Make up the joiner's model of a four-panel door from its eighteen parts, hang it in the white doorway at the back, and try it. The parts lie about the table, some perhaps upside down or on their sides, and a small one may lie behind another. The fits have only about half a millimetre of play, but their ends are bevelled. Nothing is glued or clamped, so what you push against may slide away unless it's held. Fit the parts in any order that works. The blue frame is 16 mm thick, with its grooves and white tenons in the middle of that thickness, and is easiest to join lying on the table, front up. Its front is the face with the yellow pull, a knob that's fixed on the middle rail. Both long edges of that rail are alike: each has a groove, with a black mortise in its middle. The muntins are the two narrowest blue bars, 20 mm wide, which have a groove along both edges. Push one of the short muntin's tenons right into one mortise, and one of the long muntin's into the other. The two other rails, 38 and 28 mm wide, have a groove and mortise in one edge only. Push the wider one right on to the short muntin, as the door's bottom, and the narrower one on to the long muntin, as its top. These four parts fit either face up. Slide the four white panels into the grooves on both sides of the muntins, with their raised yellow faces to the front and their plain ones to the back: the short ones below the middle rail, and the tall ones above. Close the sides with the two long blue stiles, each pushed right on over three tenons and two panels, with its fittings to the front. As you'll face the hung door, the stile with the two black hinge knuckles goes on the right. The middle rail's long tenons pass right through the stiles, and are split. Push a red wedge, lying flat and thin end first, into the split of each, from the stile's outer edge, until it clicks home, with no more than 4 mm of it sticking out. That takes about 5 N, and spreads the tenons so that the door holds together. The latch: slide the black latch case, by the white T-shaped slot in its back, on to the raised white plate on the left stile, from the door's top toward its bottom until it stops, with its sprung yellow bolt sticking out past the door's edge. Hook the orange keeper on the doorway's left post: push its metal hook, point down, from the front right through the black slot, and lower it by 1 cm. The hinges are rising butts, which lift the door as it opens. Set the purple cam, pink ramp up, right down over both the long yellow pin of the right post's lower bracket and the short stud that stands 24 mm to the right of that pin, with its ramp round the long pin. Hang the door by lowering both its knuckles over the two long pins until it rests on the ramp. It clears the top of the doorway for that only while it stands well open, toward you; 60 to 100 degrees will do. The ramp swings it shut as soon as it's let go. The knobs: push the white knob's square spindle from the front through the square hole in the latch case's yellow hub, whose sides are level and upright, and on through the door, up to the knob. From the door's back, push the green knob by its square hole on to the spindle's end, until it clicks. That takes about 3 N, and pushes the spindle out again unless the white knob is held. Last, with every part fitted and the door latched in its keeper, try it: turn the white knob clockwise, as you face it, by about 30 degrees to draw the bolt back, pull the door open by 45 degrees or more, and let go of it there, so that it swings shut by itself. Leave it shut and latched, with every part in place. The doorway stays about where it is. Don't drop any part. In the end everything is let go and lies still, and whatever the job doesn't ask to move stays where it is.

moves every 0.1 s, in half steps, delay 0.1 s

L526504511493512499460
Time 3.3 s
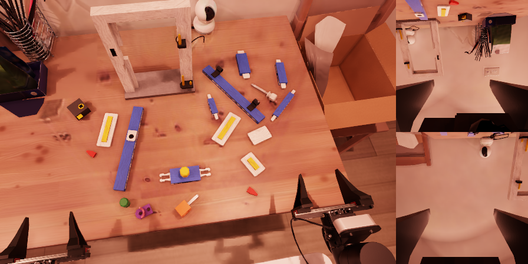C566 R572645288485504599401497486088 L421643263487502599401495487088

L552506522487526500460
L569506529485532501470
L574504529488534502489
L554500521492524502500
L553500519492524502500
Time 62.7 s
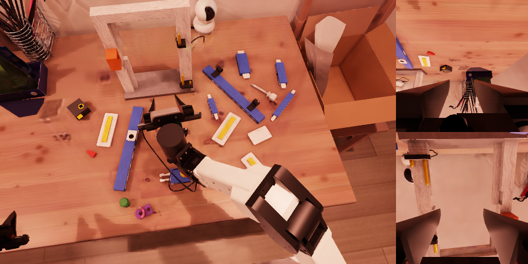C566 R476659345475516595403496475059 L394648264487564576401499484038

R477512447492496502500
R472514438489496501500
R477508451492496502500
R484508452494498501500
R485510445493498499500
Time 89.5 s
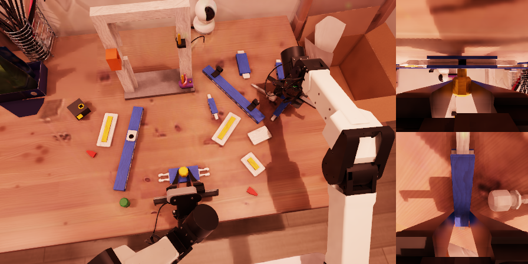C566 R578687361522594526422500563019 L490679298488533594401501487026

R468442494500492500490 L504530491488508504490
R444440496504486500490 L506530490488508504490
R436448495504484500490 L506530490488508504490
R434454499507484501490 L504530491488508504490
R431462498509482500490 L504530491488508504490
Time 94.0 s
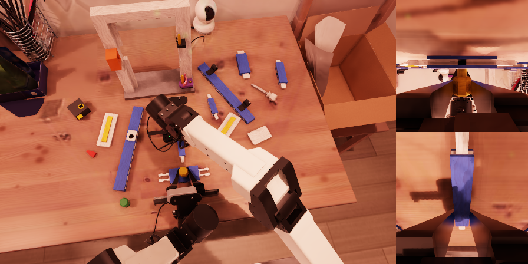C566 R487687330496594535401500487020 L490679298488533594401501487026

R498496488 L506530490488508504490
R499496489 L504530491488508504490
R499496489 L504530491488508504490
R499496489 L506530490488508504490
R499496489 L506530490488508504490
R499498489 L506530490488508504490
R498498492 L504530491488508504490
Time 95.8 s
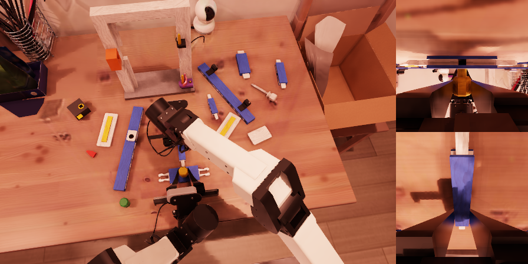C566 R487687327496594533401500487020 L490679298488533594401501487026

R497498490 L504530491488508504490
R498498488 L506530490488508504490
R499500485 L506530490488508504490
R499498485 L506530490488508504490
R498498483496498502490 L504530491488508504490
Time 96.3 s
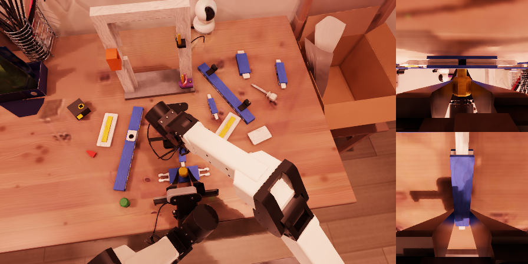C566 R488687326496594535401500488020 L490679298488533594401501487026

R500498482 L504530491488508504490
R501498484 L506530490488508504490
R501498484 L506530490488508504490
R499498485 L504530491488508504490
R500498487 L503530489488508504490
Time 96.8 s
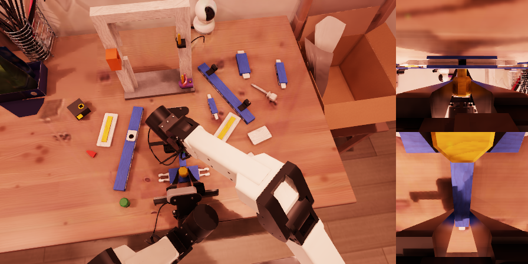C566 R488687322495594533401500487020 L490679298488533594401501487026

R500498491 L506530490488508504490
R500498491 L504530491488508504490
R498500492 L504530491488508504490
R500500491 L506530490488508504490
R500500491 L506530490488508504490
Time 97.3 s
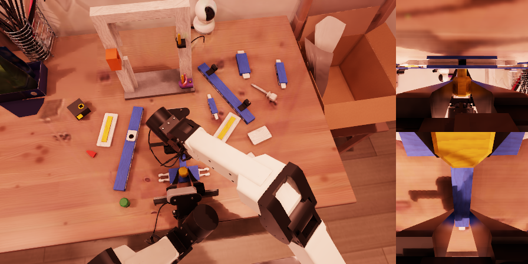C566 R488686322495594534401499488020 L490679298488533594401501487026

R498500492 L504530491488508504490
R498500492 L504530491488508504490
R500500491 L506530490488508504490
R498500492 L506530490488508504490
R498500492 L506530490488508504490
R497500490 L506530490488508504490
R494502489496498502490 L504530491488508504490
R495502487 L504530491488508504490
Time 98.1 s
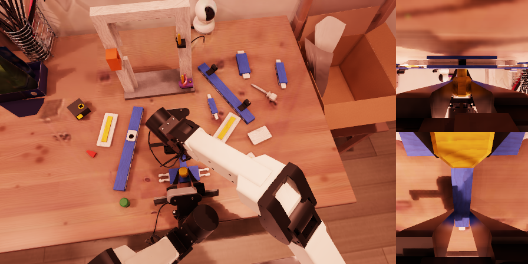C566 R488686321495594535401500488020 L490679298488533594401501487026

R496502484 L504530491488508504490
R494502485 L504530491488508504490
R494502485496498500490 L504530491488508504490
R494502485494498501490 L504530491488508504490
R494504485494498501490 L504530491488506504490
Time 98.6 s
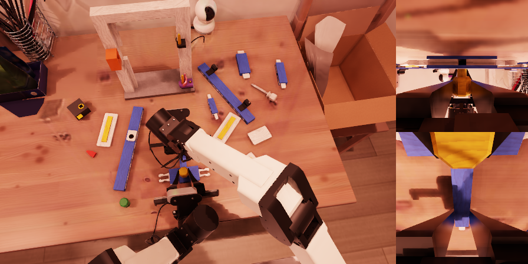C566 R489686321495593536401500488020 L490679298488533594401501487026

R494504485494496501490 L503530492488506504490
R493502488494496501490 L503530492488508504490
R493504488494496501490 L503530492488508504490
R493504488494496501490 L505530493488508504490
R493504488495496503490 L505530493488508504490
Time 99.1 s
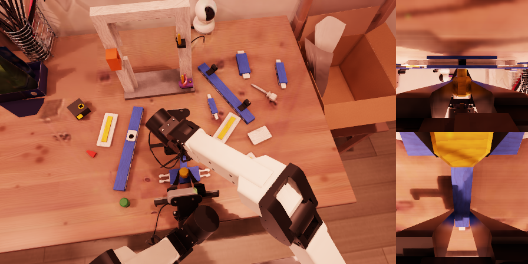C566 R489686321496594535401500488020 L490679298488533594401501487026

R493504488495496503490 L505530493488508504490
R492504489495496503514 L505530493488508504490
R492504489495498503508 L505530493488508504490
R493504490496498502506 L505530493488508504490
R500494522510504502500 L505530493488508504490
R501494527510504502500 L505530493488508504490
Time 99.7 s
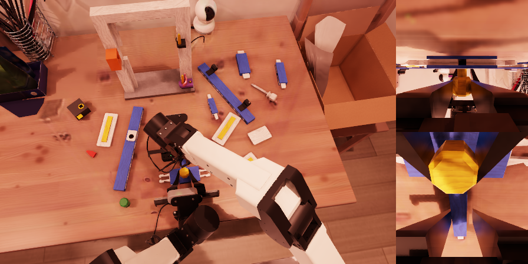C566 R488687316495596529401499485028 L490679298488533594401501487026

R502494521507504501500 L504530491488508504490
R509494525508504498500 L504530491488508504490
R513494529508504498500 L504530491488508504490
R507472510 L504530491488508504490
R499450489499498498500 L504530491488508504490
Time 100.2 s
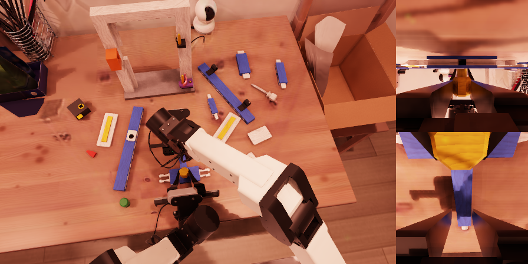C566 R489686320495594533401499488028 L490679298488533594401501487026

R511448508502498504500 L504530491488508504490
R528458540505500509500 L505530493488508504490
R530478548505500509500 L503530494488508504490
R535490554506500508500 L503530492488508504490
R532494556508500507500 L504530491488508504490
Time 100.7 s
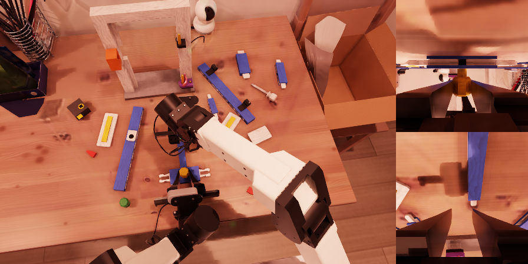C566 R493678327492593536401495489028 L490679298488533594401501487026

R534494564512500510500 L504530491488508504490
R524494546510498506500 L504530491488508504490
R528492544510498506517 L504530491488508504490
R531490547511498508517 L504530491488508504490
R541490560513500507510 L503530492488508504490
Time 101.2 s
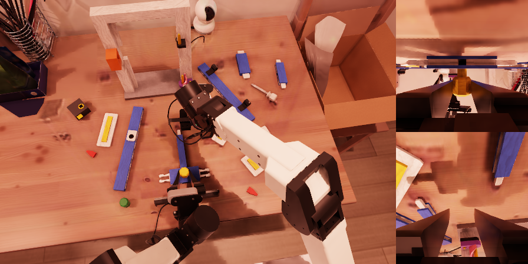C566 R501678338487590543401491489038 L490679298488533594401501487026

R531490547512500505500 L503530492488508504490
R533490541511498503500 L504530491488508504490
R536490542512496505500 L504530491488508504490
R548486556514498506500 L504530491488508504490
R537488544512500505500 L504530491488508504490
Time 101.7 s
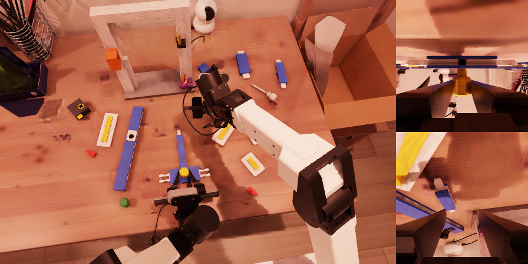C566 R511677350485585550401488490043 L490679298488533594401501487026

R536488538513500502500 L503530492488508504490
R538490539514498501500 L503530494488508504490
R553488549517498502500 L504530491488508504490
R541488539513500502500 L504530491488508504490
R539492536513500502500 L504530491488508504490
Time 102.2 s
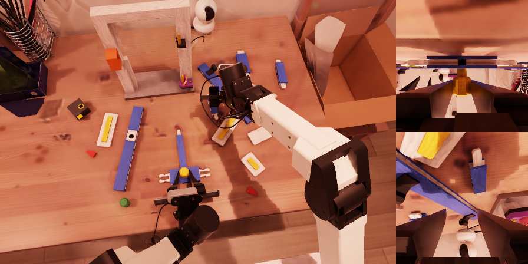C566 R523676360485580558401488491043 L490679298488533594401501487026

R543498534514498501500 L504530491488508504490
R558500542517498502500 L504530491488508504490
R545494533514500501500 L503530492488508504490
R542492532516500501500 L503530492488508504490
R545494530517498498500 L505530493488508504490
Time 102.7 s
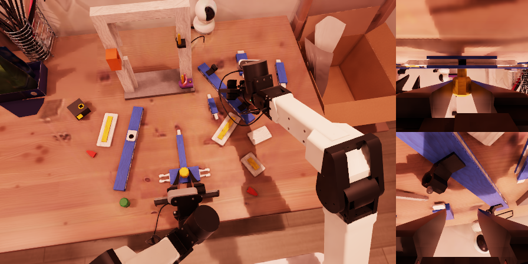C566 R535677368486574565401488493043 L490679298488533594401501487026

R562496535520500499500 L504530491488508504490
R549492528515500499500 L504530491488508504490
R546490523515500499500 L504530491488508504490
R551492523516498496500 L503530492488508504490
R566494526519500497500 L503530492488508504490
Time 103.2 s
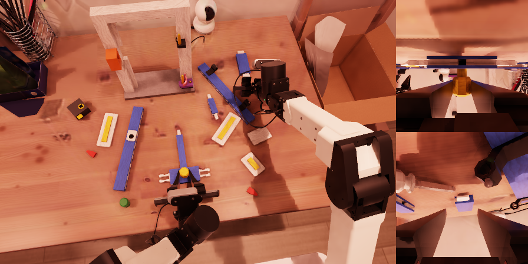C566 R548678373488567573401490493043 L490679298488533594401501487026

R550492521514500497500 L504530491488508504490
R550490517514500497500 L504530491488508504490
R553492515515500494500 L504530491488508504490
R561492513517500493500 L504530491488508504490
R541488513514500497500 L503530492488508504490
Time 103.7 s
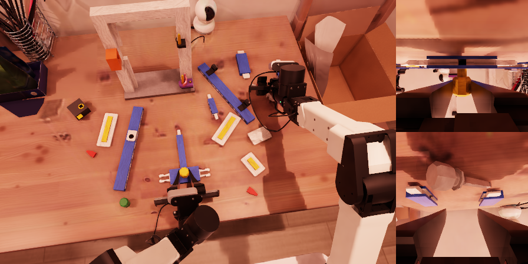C566 R562679377492560579400494495043 L490679298488533594401501487026

R531490511512498496500 L503530492488508504490
R524492508512498496500 L504530491488508504490
R530496505510498497500 L504530491488508504490
R526496507510498497500 L504530491488508504490
R519496506508498498500 L503530492488508504490
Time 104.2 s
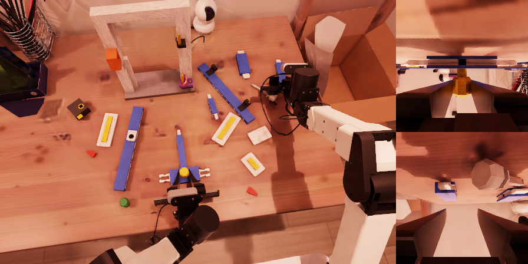C566 R572678378496554584400498497043 L490679298488533594401501487026

R513502507505498497500 L503530492488508504490
R503510505 L504530491488508504490
R503514505 L504530491488508504490
R506512508504498500500 L504530491488508504490
R505510509 L504530491488508504490
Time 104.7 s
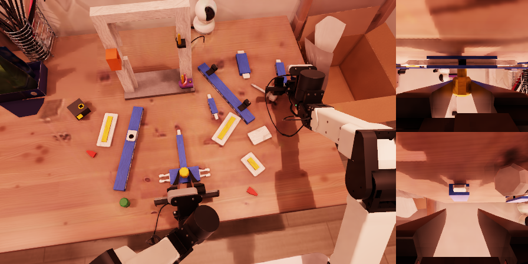C566 R576680379497553585400499497043 L490679298488533594401501487026

R502506508 L503530492488508504490
R497502504 L503530492488508504490
R497498504 L504530491488508504490
R497498504 L504530491488508504490
R497498504 L504530491488508504490
R495498503 L504530491488508504490
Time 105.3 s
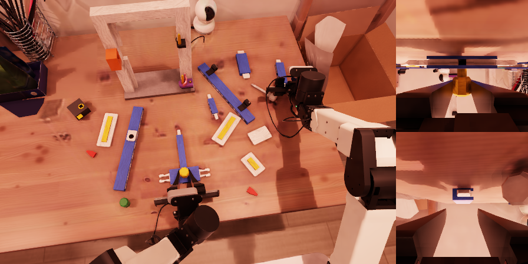C566 R577681380497552586400499497043 L490679298488533594401501487026

R496498502 L503530492488508504490
L503530492488508504490
L504530491488508504490
L504530491488508504490
R499510503 L504530491488508504490
R499518507 L504530491488508504490
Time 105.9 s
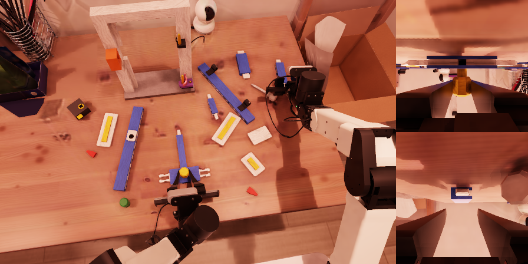C566 R576681380496551586400499496043 L490679298488533594401501487026

R500516504 L503530492488508504490
R500512504 L503530492488508504490
R500510504 L504530491488508504490
R500512504 L504530491488508504490
R500514504 L504530491488508504490
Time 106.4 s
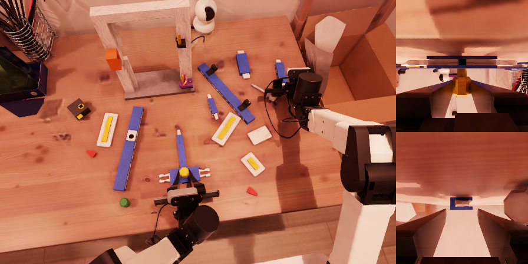C566 R576685381496551586400499496043 L490679298488533594401501487026

R500514504 L503530492488508504490
R501514502 L503530492488508504490
R501518497 L504530491488508504490
R501520497 L504530491488508504490
R502520495495500498460 L504530491488508504490
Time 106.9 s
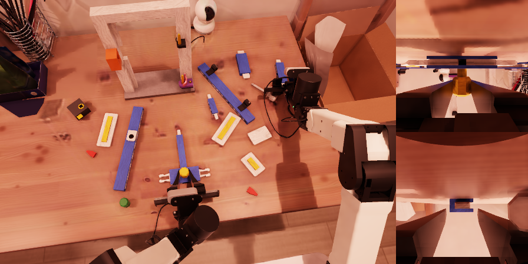C566 R576685383496548587400499496043 L490679298488533594401501487026

R500520491495500498460 L504530491488508504490
R502520490495502498470 L503530492488508504490
R502520490495502498473 L503530492488508504490
R503520492493502499473 L504530491488508504490
R503520492493502499473 L504530491488508504490
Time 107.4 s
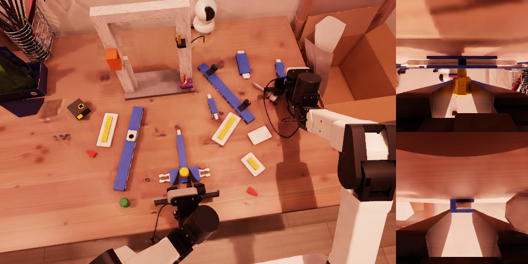C566 R576685384495548588400499496028 L490679298488532594401501487026

R503518492493502499490 L504530491488508504490
R501516493495502498490 L504530491488508504490
R501514493 L503530492488508504490
R501516493 L503530492488508504490
R501516493 L504530491488508504490
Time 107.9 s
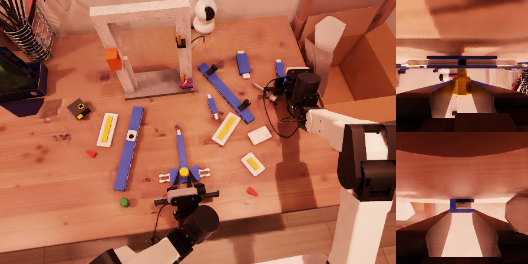C566 R576685384496548588400498497028 L490679298488532594401501487026

R501514493 L504530491488508504490
R501516493 L504530491488508504490
R501516493 L503530492488508504490
R498506496497500499490 L503530492488506504490
R494498501500498500490 L504530491488508504490
R497474490497498499490 L504530491488508504490
R503452480495500498490 L503530492488508504490
R479434461491486496490 L503530492488508504490
R454420452495474494490 L504530491488508504490
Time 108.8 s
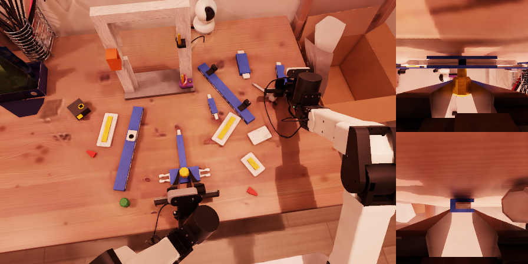C566 R576683379496554584400500496028 L490679298488533594401501487026

R438426451499466494490 L504530491488508504490
R438440451500464496490 L504530491488508504490
R452454460500470496490 L503530492488508504490
R455450458501470497490 L503530492488508504490
R452448453502470499490 L504530491488508504490
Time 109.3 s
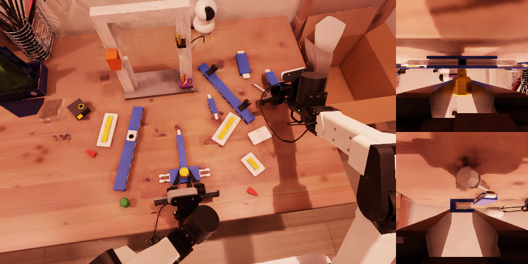C566 R565674367481561577404504473028 L490679298488533594401501487026

R452448453502470499490 L504530491488508504490
R452452451504468498490 L504530491488508504490
R451454446504466498490 L504530491488508504490
R456456451503470501490 L503530492488508504490
R448462457503466501490 L503530492488506504490
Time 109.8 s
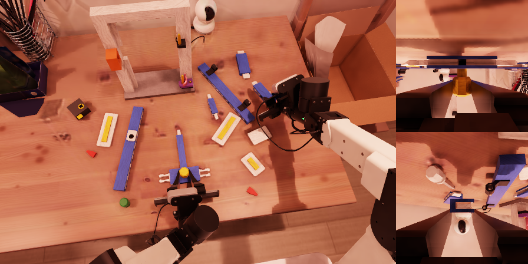C566 R555669353466566568412505452028 L490679298488533594401501487026

R441470461503460501490 L504530491488508504490
R432476466501454502490 L503530492488508504490
R431478471501454502490 L503530492488508504490
R431476476505454504490 L504530491488508504490
R431480473503452505490 L504530491488508504490
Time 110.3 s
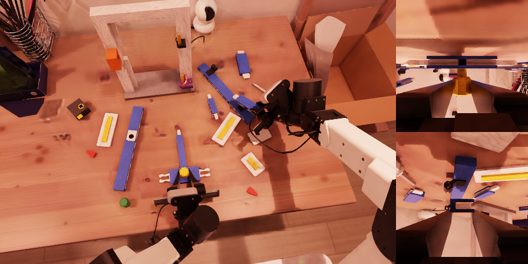C566 R542668344449569551431503428028 L490679298488533594401501487026

R435476471504452507490 L504530491488508504490
R435474466505454509490 L504530491488508504490
R434472465504454512490 L503530492488508504490
R433470463505454513490 L503530492488506504490
R437466461506454515490 L504530491488508504490
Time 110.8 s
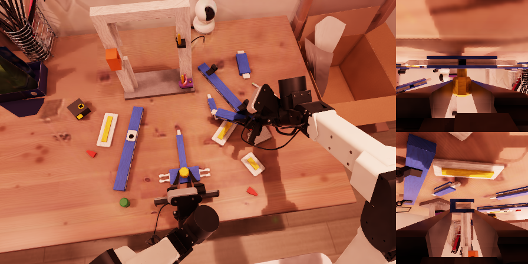C566 R528669335433569528460499408028 L490679298488533594401501487026

R439462457505454518490 L503530492488508504490
R441458457504454520490 L503530492488508504490
R442458454505456522490 L504530491488508504490
R442454454504456525490 L504530491488508504490
R444450453505458527490 L504530491488508504490
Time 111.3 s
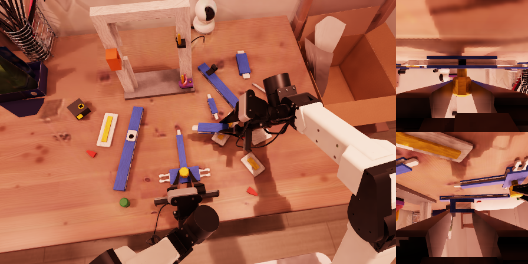C566 R515665325421561503493495400028 L490679298488533594401501487026

R437460483505464527490 L504530491488508504490
R431474514504470525490 L503530492488508504490
R439496539505484518490 L503530492488508504490
R450506547502492512490 L504530491488508504490
R456510555503498510490 L504530491488508504490
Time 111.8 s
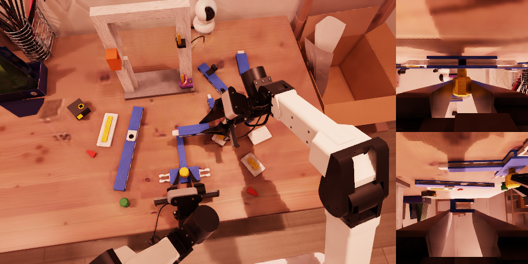C566 R502665326416552486515497401028 L490679298488533594401501487026

R469498536502500508490 L503530492488508504490
R468502533500500509490 L503530492488508504490
R461510541502500508490 L504530491488508504490
R456524546501498506490 L504530491488508504490
R461528537501498506490 L504530491488508504490
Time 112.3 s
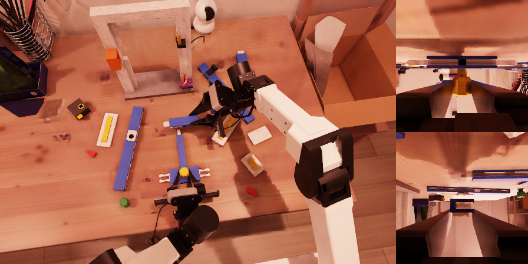C566 R494673336415551486515498401028 L490679298488533594401501487026

R469528527501500506490 L504530491488508504490
R477522521501500506490 L503530492488508504490
R484502517504500507490 L503530492488506504490
R489498510504500507490 L504530491488508504490
R493500508504500507490 L504530491488508504490
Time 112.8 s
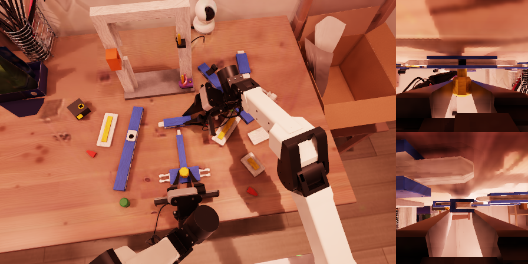C566 R489682340415550485516497401028 L490679298488533594401501487026

R494506505503500505490 L503530492488508504490
R495506503 L503530492488508504490
R494500505 L504530491488508504490
R497498499 L504530491488508504490
R499498494 L504530491488508504490
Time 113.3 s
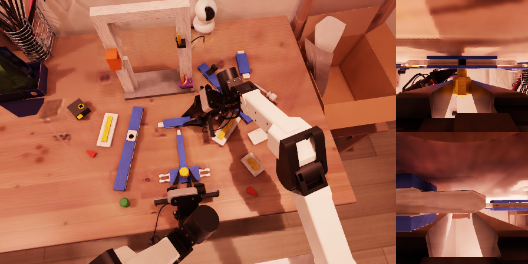C566 R489685341414549485516498401028 L490679298488533594401501487026

R500500491 L504530491488508504490
R500500487 L503530492488508504490
R499500489 L503530492488506504490
R499500494 L504530491488508504490
R498500496 L503530492488508504490
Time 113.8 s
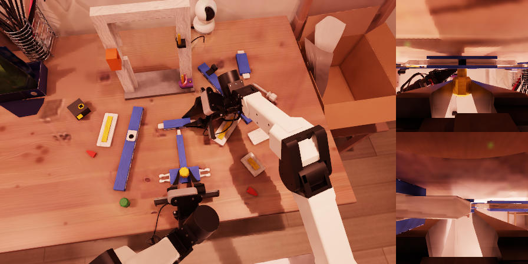C566 R489685340413548486516501401028 L490679298488533594401501487026

R498500496 L503530492488508504490
R498500496 L504530491488508504490
R497500495 L504530491488508504490
R498500496 L504530491488508504490
L504530491488508504490
L503530492488508504490
L503530492488506504490
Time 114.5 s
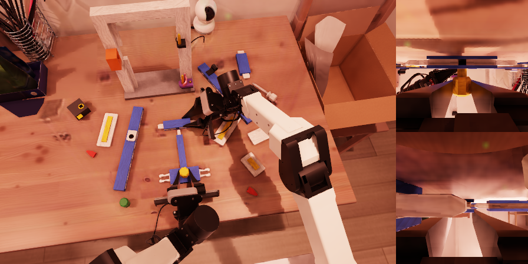C566 R489685339414548486516500401028 L490679298488533594401501487026

R499498498 L504530491488508504490
R499496498 L503530492488508504490
L503530492488508504490
L504530491488508504490
L504530491488508504490
L504530491488508504490
L503530492488508504490
L503530492488508504490
L504530491488508504490
L504530491488508504490
R504496503 L504530491488508504490
R508496503501498502490 L503530492488508504490
R508496503 L503530492488508504490
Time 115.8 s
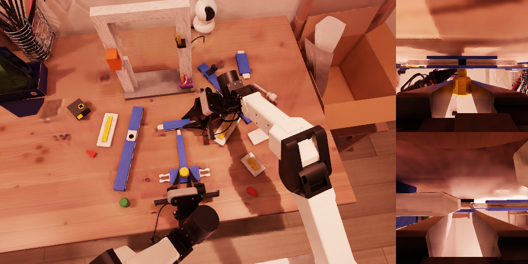C566 R489685339414549485516498401028 L490679298488533594401501487026

R505496504 L504530491488508504490
R501494502 L504530491488508504490
R498496496502498504490 L504530491488508504490
R498496492 L504530491488508504490
R499494489 L503530492488508504490
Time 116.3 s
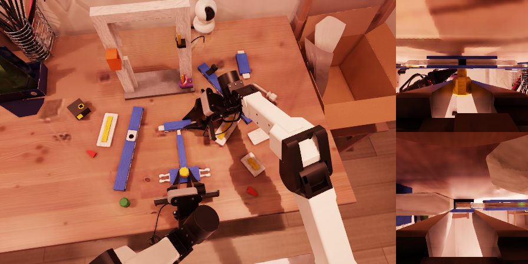C566 R489685338414549485516498401027 L490679298488533594401501487026

R498494488 L503530492488506504490
R499496489 L504530491488508504490
R499496489 L503530492488508504490
R501496488 L503530492488508504490
R500496487 L504530491488508504490
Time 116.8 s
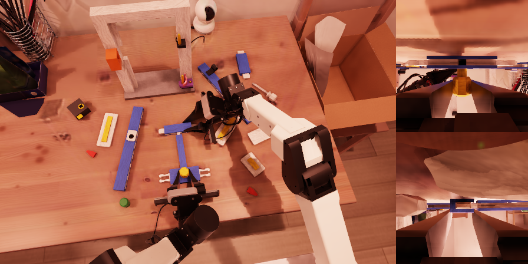C566 R490685335414548484517498401027 L490679298488533594401501487026

R500496487 L504530491488508504490
R500496487 L504530491488508504490
R501496488 L504530491488508504490
R500496491 L503530492488508504490
R498494492 L503530492488506504490
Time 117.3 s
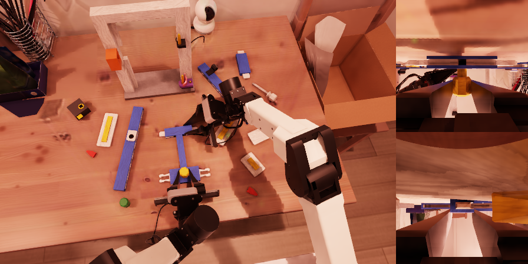C566 R490685333414549485516499401027 L490679298488533594401501487026

R498496492 L504530491488508504490
R498496492 L503530492488508504490
R498496492 L503530492488508504490
R498496492 L504530491488508504490
R498496492 L504530491488508504490
R498496492 L504530491488508504490
R496496493 L503530492488508504490
R496496493 L503530492488508504490
R496496493 L504530491488508504490
R496496493 L504530491488508504490
R503508501498502496490 L503514494494504501490
R511520508500504491490 L503498496500500500490
R511518508502504490490 L501500497500500500515
R508518507503504492490 L499502498500500500514
R509518509503504492490 L499502498498500501512
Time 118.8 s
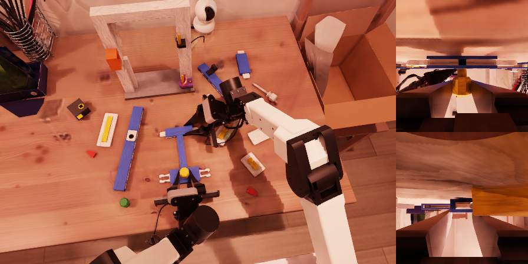C566 R491685332414549485516498401027 L491679297488533594401501487032

R508518511504504491490
R508518511504504491490
R507518514505504493490
R507516512505504493490
R507516512505504493490 L502474490
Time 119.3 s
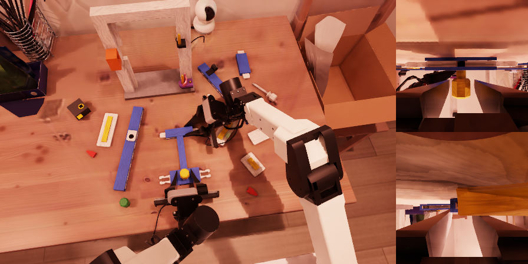C566 R491685332414549485516497401027 L490680297488534593401500487038

R507516512505504493490 L503450480
R507514512505504493490 L486458507493500504500
R507514512505504493490 L462484540483500511500
R507514512505504493490 L459502546480502513500
R507514512503504494490 L461510546479506511500
